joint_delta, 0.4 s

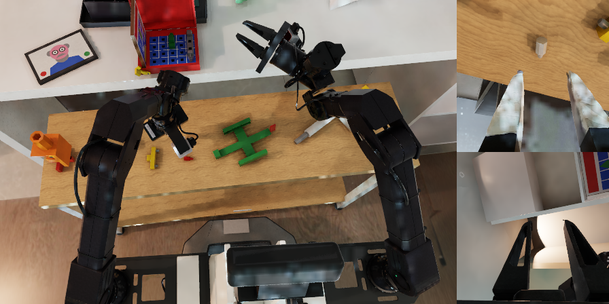R joints 23 141 -84 -72 33 124, 515 -15 159, 52 82 25, -21 40 -89, 31. L joints -20 144 -92 31 8 129, 431 203 -126, 24 10 -97, -51 86 -4, 38. Camera 6 55 705, 38 -3 -93, -6 -100 0

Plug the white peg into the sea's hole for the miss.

R500500500500500500501 L492515487509512507501
